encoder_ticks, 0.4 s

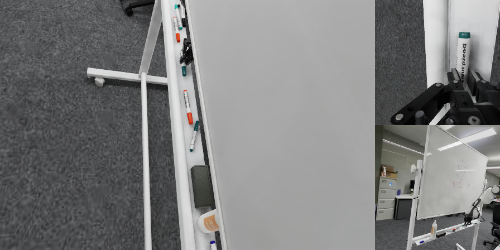R joints -20 23 11 -137 23 181 -123, 565 -120 41, 36 -1 -93, -93 1 -36, 18. Camera 838 514 708, -32 -45 -84, -95 10 31
1819,2313,2171,495,2307,4105,647,18

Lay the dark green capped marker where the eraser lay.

1812,2313,2177,495,2306,4105,647,29
